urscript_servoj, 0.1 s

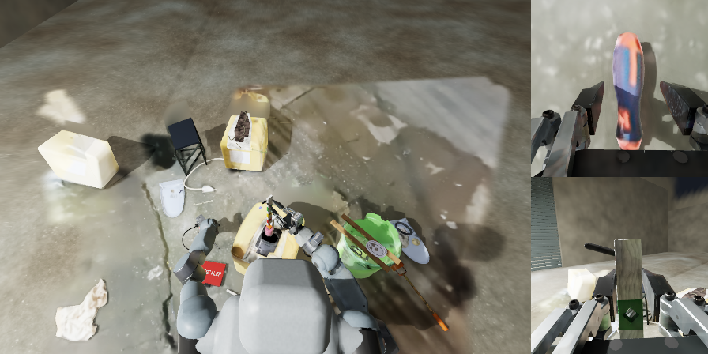R joints -60 62 10 131 32 -17 -10, 456 25 651, 67 71 20, 73 -69 0, 26. L joints 21 -67 18 -24 -92 18 -35, 610 459 29, 32 33 -89, 72 -69 0, 56. Camera -57 26 1475, 62 3 -79, 4 -100 -1
servoj([-1.0517, 1.0808, 0.1830, 2.2806, 0.5655, -0.2901, -0.1679]) # right
rq_move(190) # right
servoj([0.3620, -1.1697, 0.3163, -0.4167, -1.6107, 0.3065, -0.6141]) # left
rq_move(115) # left

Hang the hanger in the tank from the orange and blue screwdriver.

rq_move(255) # right
servoj([0.3258, -1.2253, 0.3354, -0.2730, -1.5886, 0.2940, -0.5361]) # left
rq_move(124) # left
